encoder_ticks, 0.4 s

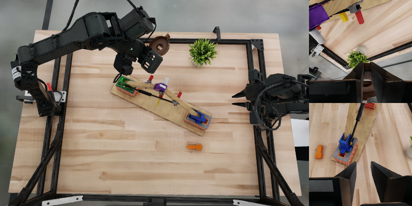R joints -4 32 42 -58 -1 -1, 12 -281 195, 4 66 -75, 100 -5 1, 22. L joints 20 106 115 -67 3 151, 145 36 275, 14 -50 -85, 69 67 -28, 10. Camera -170 12 913, 23 1 -97, 2 -100 0
1997,2417,2525,1387,2036,2032,22,2274,3258,3355,1285,2077,3765,10

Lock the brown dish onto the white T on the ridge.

1997,2417,2525,1387,2036,2032,22,2154,3122,3274,1377,2132,3613,0
